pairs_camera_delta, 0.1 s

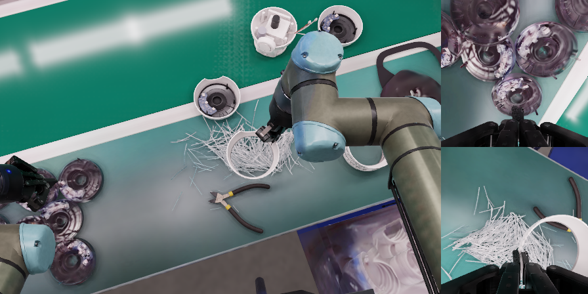R 118 -24 923, -12 40 91, -75 56 -35, 4. L -374 78 897, 27 7 96, -59 -77 22, 0. Camera 1000, 0 -28 -96

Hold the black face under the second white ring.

R: position x=-74 y=+8 z=+3 rotation rx=+0.0 ry=-0.7 rz=-2.3 grip=-4 | L: position x=+0 y=+0 z=+0
